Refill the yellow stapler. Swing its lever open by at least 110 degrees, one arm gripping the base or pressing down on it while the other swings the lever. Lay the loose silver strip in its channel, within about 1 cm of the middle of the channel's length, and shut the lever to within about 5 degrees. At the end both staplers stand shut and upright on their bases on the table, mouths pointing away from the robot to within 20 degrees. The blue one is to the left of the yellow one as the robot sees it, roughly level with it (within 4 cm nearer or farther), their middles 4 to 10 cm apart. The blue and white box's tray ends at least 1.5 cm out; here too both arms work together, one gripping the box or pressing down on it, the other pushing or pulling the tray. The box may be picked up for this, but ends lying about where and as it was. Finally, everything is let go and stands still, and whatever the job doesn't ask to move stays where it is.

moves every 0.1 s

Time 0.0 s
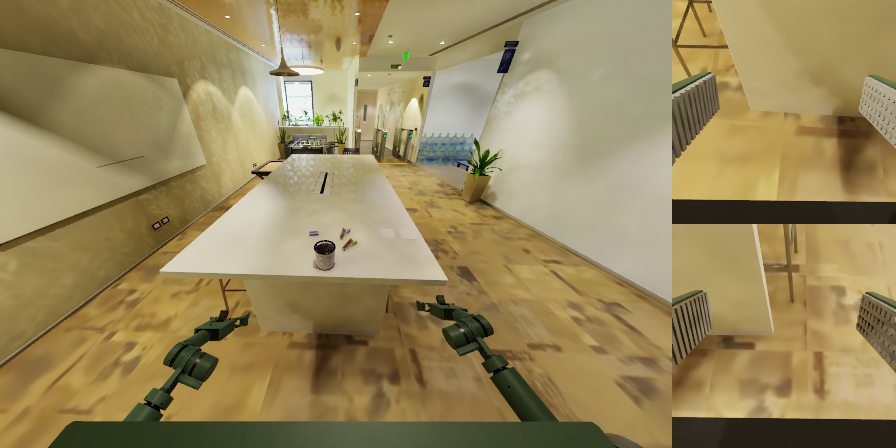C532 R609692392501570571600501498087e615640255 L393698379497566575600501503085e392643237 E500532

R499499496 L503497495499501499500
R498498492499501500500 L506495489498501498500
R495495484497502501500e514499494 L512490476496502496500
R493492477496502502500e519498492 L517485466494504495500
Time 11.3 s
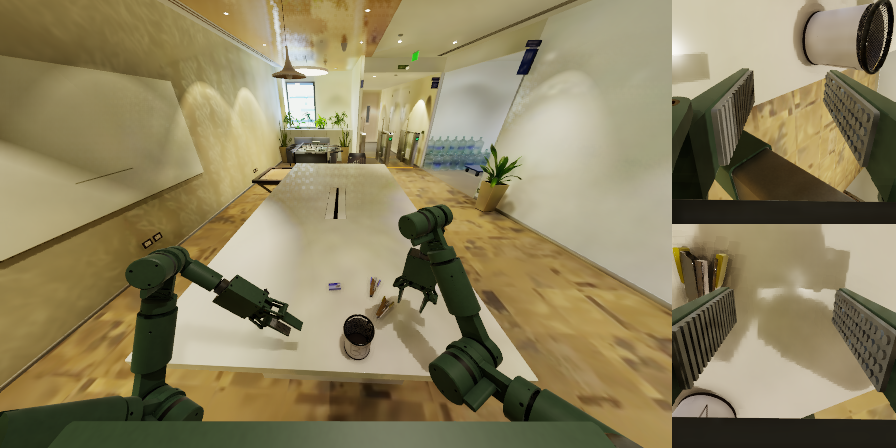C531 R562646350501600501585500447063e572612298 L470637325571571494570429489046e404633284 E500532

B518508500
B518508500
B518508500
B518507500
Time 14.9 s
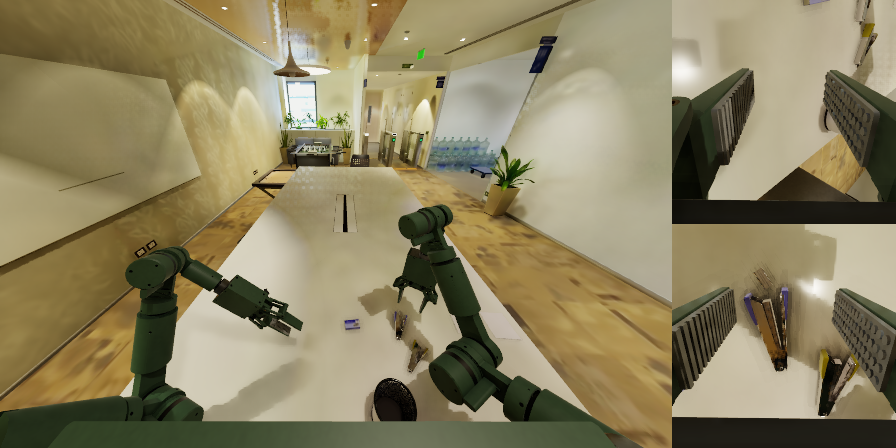C532 R565647352501600501585500447063e576612300 L473638327571571494570429489046e408634286 E500532

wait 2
R501504501500500500484
R502508502500500500484
R502512501500500500473
R502514502500500500487
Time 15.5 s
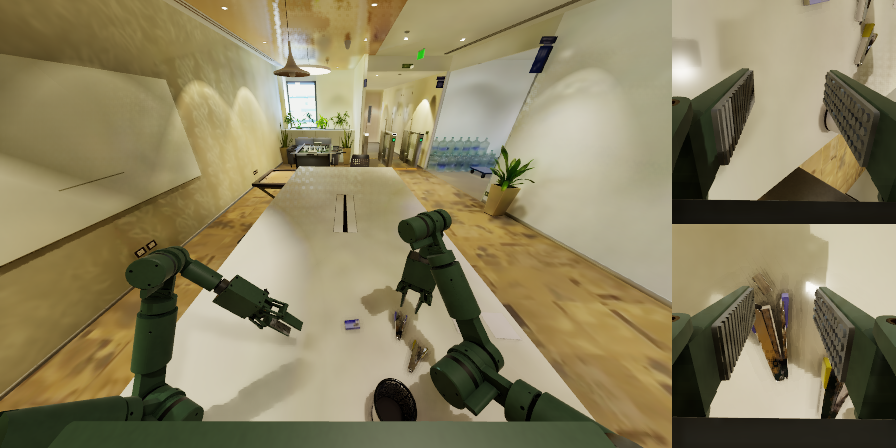C532 R566651353501600502585500447033e576614299 L473638327571571494570429489046e408634286 E500532

R502512502500499500479
R502510501500499500491
R501505500500500500494
Re505500502
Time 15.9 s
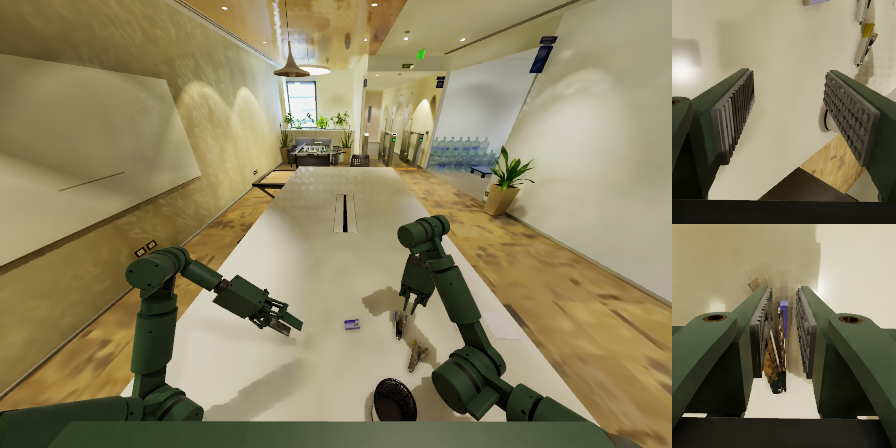C532 R566654354501600502585500447016e578616298 L473638327571571494570429489046e408634286 E500532

Re505499502
hold
hold
hold
R500504500
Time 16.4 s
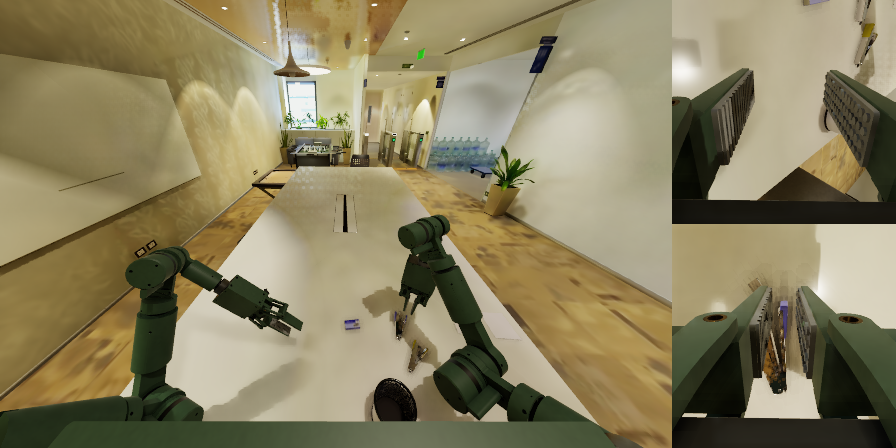C532 R566654354501600502585500447016e579617298 L473638327571571494570429489046e408634286 E500532

R501508501
R500511499
R499513497
R499511497
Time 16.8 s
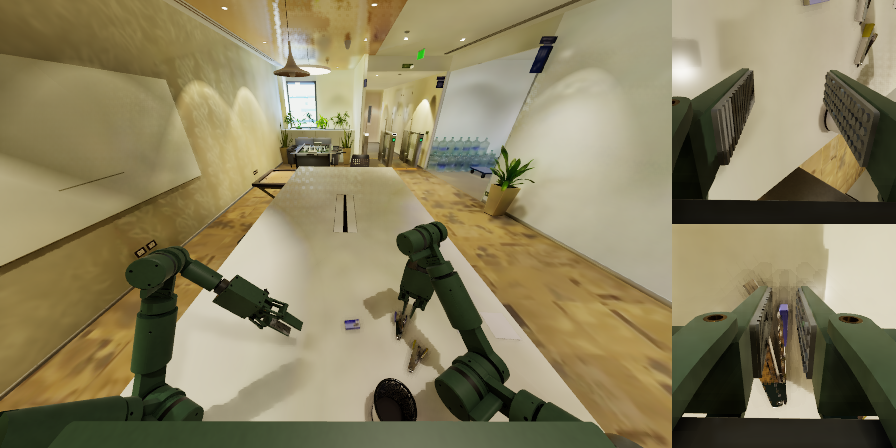C532 R566659353501600502585500447016e579619296 L473638327571571494570429489046e408634286 E500532

R499507497
R499503498499500499484
R499500499499500499484
R500499500500500500492
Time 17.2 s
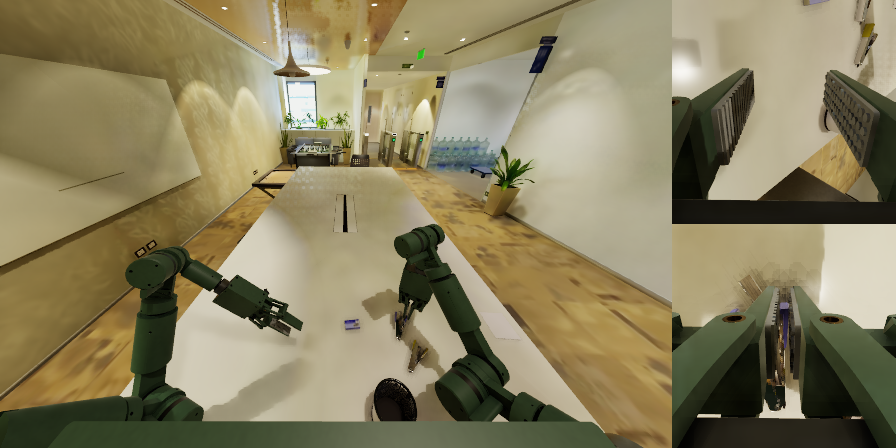C532 R566661352501600501585499447006e579620295 L473638327571571494570429489046e408634286 E500532

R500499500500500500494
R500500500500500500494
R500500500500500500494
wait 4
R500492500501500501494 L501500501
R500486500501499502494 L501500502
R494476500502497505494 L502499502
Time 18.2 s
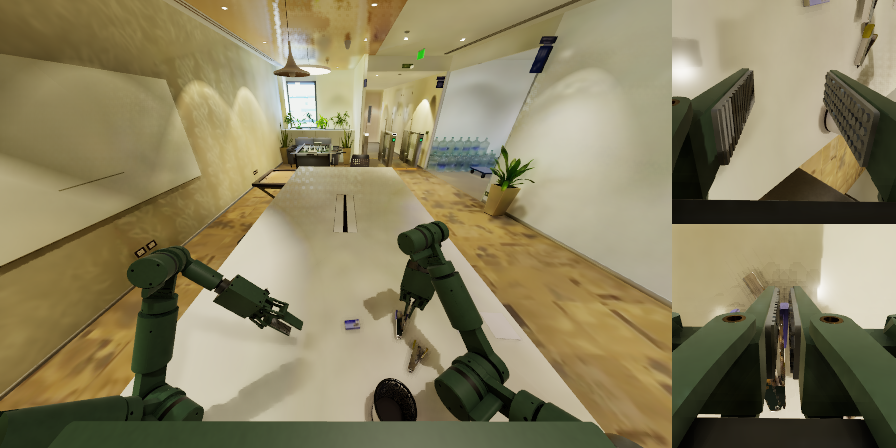C532 R565656352499600502586502449005e578619296 L474638328571571494570429489046e408634287 E500532

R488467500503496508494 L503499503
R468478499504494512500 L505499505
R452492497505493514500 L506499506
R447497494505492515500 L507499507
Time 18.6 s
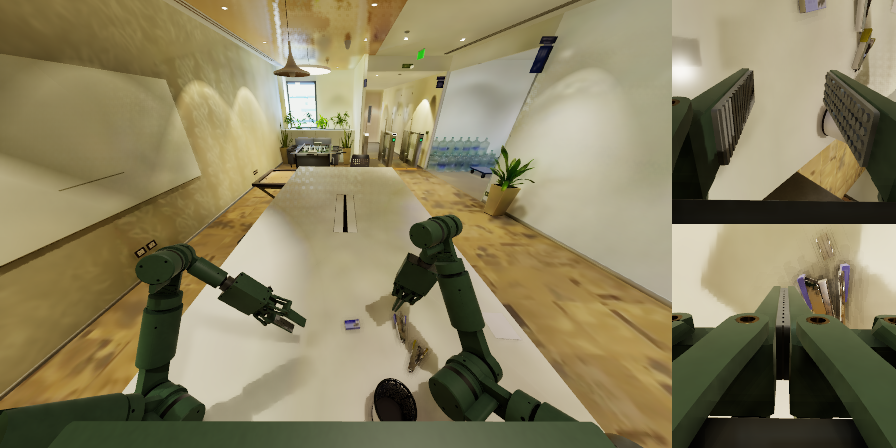C532 R550649352480598508588522457000e574618295 L476638330571571494570429489046e408633288 E500532

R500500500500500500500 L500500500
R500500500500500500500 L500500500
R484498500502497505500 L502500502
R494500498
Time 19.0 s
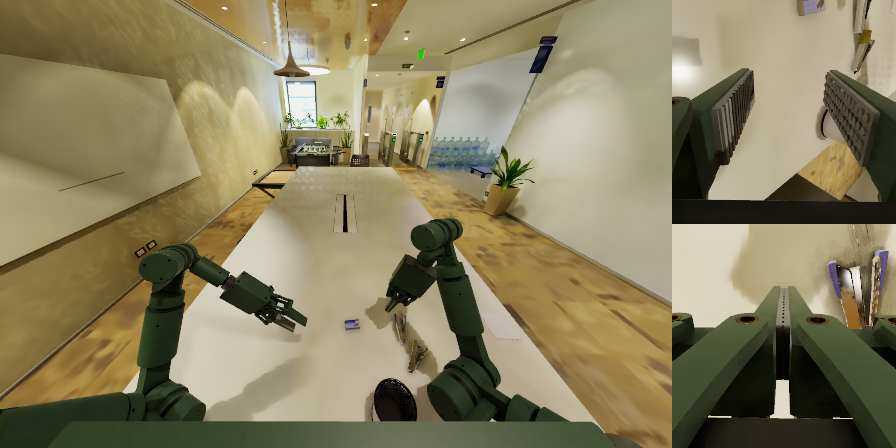C532 R547649351477597508588525459000e573618294 L476638330571571494570429489046e409633288 E500532

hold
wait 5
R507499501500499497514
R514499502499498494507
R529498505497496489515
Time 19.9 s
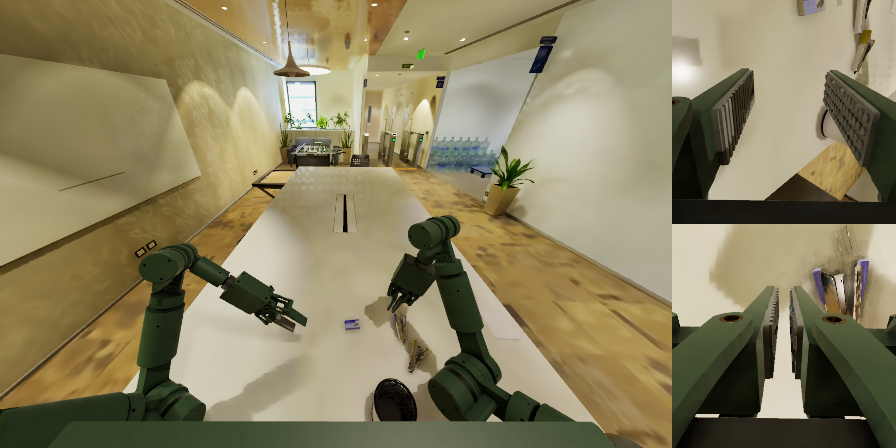C532 R552649352483598506591518462008e575617296 L476638330571571494570429489046e409633288 E500532

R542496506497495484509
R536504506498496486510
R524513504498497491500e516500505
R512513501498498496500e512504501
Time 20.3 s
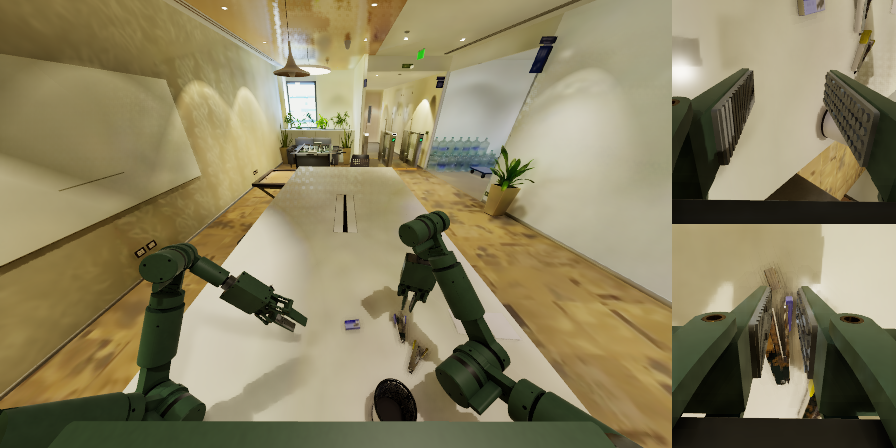C532 R564652354500600502594501467016e580615300 L476638330571571494570429489046e409633288 E500532

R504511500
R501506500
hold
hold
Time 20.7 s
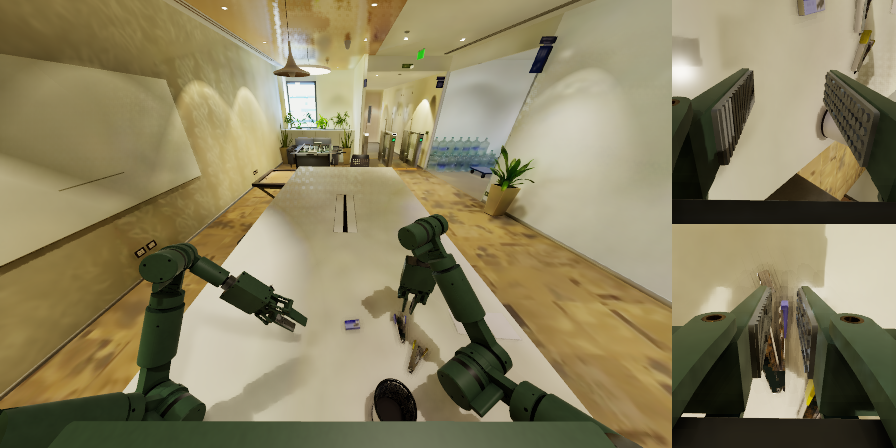C532 R565654354500600501594500467017e581616299 L476638330571571494570429489046e409633288 E500532

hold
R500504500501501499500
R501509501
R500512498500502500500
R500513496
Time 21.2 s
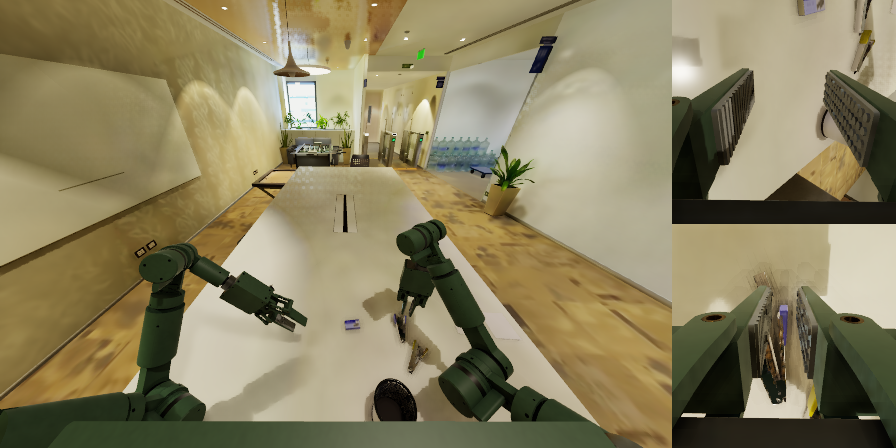C532 R565658353501600502594500465017e582618298 L476638330571571494570429489046e409633288 E500532

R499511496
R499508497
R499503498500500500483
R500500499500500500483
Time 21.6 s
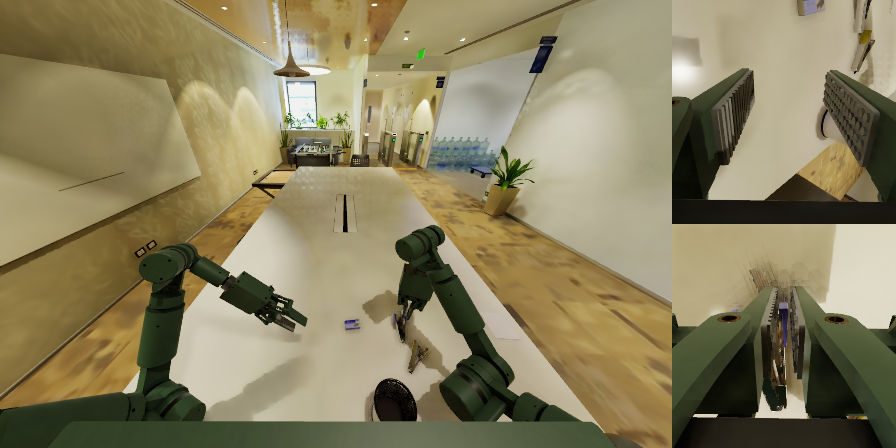C532 R565661352501600502594500465007e582620296 L476638330571571494570429489046e409633288 E500532

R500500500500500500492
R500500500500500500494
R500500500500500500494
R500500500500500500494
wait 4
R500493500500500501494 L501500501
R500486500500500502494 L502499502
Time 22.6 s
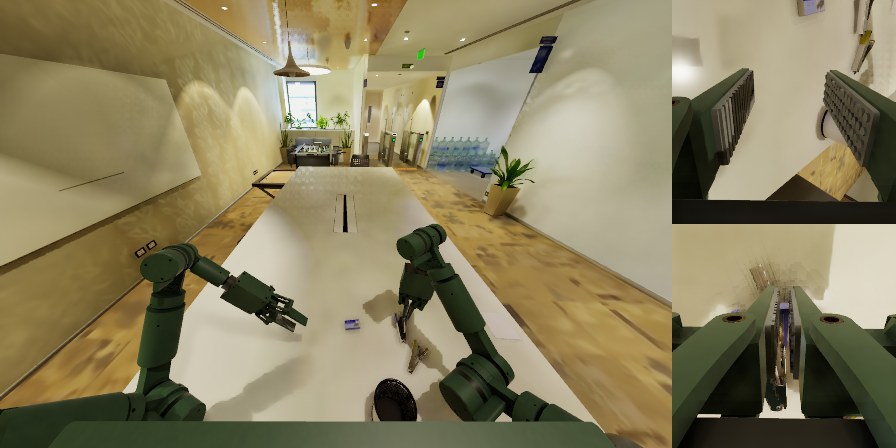C532 R565659352500600502594501465006e581620296 L477638331571571494570429489046e409633288 E500532

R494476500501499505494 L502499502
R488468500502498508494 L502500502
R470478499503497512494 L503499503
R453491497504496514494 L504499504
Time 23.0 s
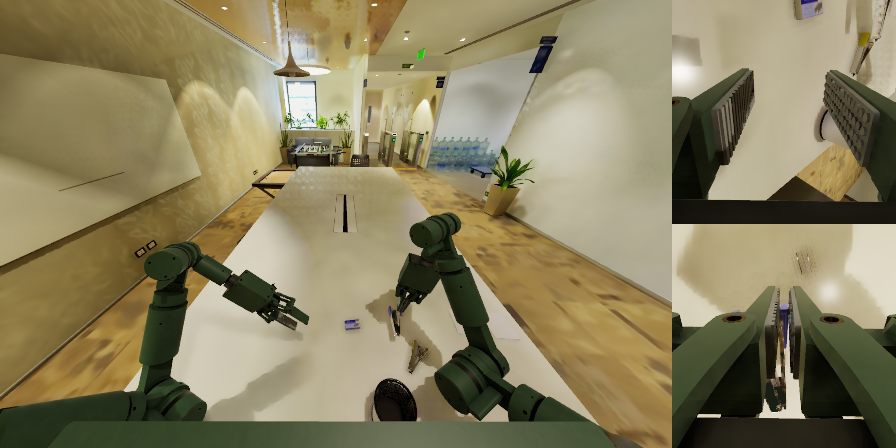C532 R555649352485599506594516469006e578617297 L478638332571571494570429489046e409632289 E500532

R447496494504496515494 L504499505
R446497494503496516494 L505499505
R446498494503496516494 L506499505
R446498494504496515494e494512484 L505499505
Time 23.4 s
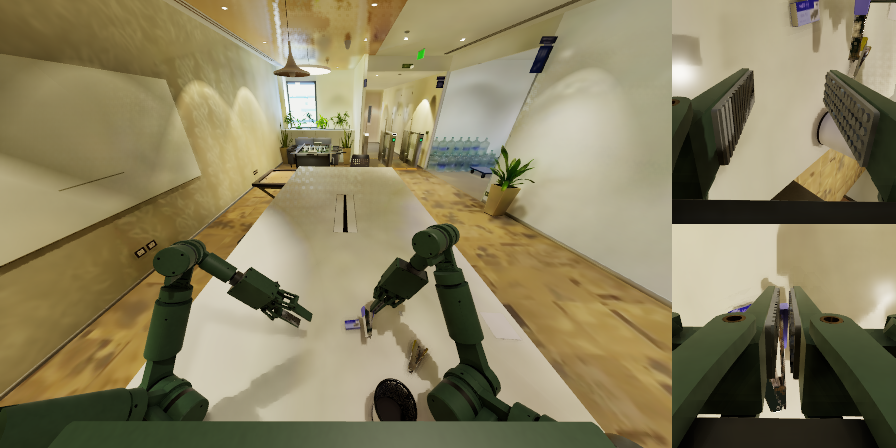C532 R531648350462592510589540476006e572621290 L480637334571571494570429489046e410631290 E500532

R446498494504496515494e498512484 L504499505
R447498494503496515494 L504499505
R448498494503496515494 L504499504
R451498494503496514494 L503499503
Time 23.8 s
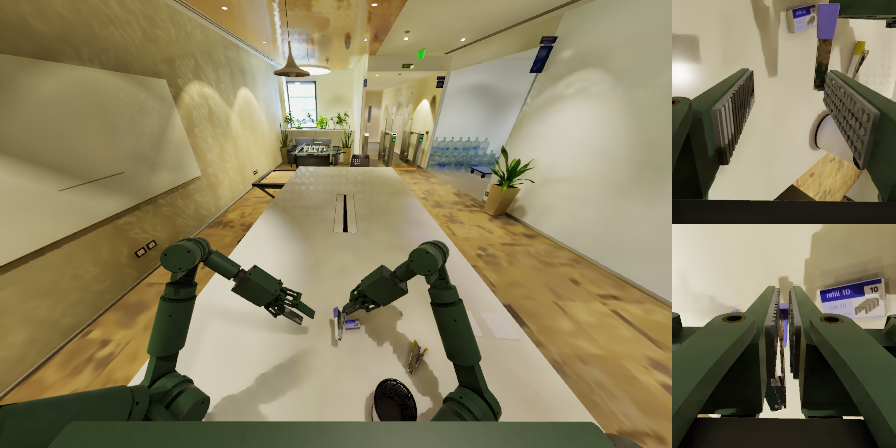C532 R508647348441580512578560485006e569626283 L482637336571571494570429489046e411630291 E500532

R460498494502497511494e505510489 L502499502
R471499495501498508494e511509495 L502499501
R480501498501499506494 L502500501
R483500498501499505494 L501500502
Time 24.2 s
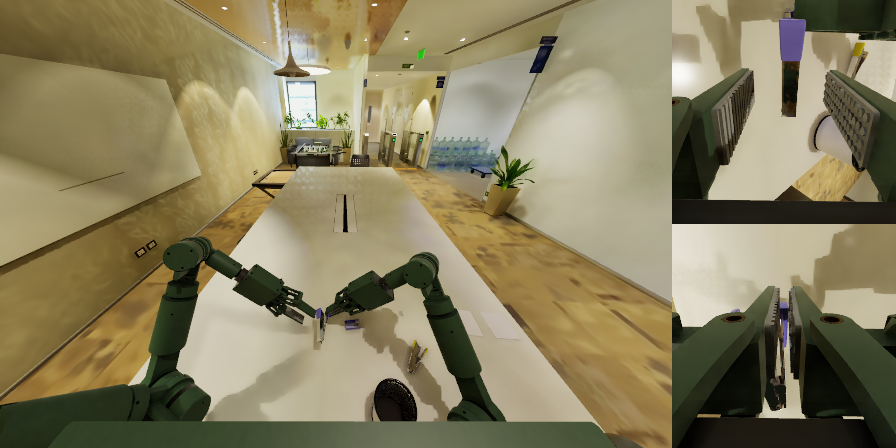C532 R495646347431572512571570488006e570629279 L482637336571571494570429489046e411630291 E500532

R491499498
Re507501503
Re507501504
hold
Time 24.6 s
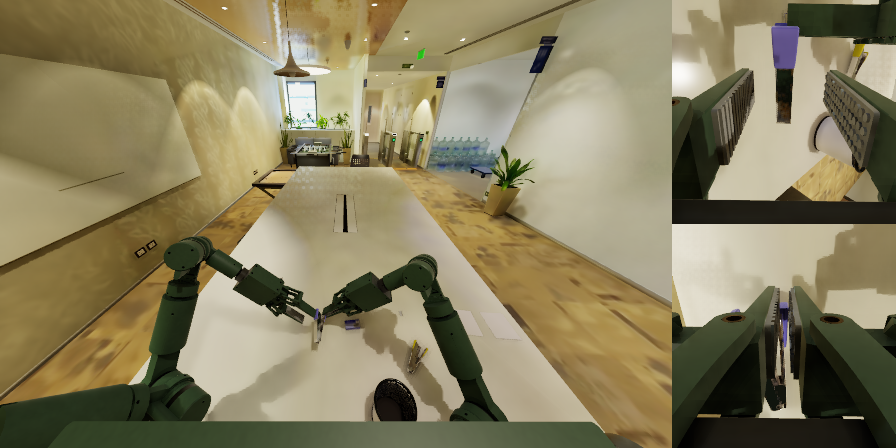C532 R494647346430571512570571489006e572630279 L482637336571571494570429489046e411630291 E500532

hold
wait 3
L505505499500500500495
L510511499500500500495
L516518498500500500488
